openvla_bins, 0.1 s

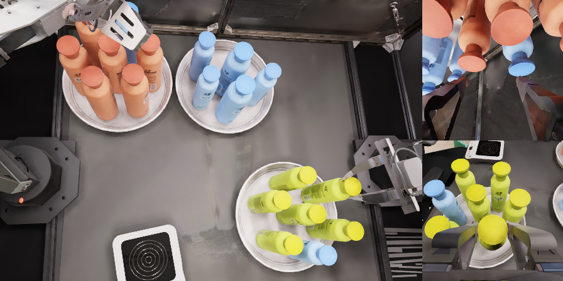R 295 101 688, -81 36 46, -31 -93 18, 38. L -156 -234 643, 23 -19 95, -72 -69 4, 65. Camera 846, 17 -24 -96

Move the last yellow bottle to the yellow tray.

128 129 130 128 127 128 0 128 128 128 128 128 128 254
